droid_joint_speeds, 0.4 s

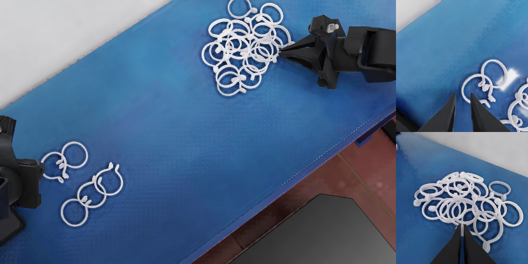R joints -6 35 28 -81 -28 20 10, 536 -202 33, 69 55 -48, 62 -78 0, 3. L joints 39 -35 -48 53 50 -36 -45, 625 260 30, 25 -42 -87, -68 -71 14, 19. Torso joints 40. Base. Camera 328 143 885, 21 -15 -97, -59 -80 0

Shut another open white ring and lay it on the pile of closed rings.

[0.00, 0.00, 0.00, 0.00, 0.00, 0.00, 0.00, 0.81, 0.04, 0.06, -0.04, -0.15, -0.07, -0.06, 0.08, 0.80, 0.000, 0.000, 0.000, 0.000]
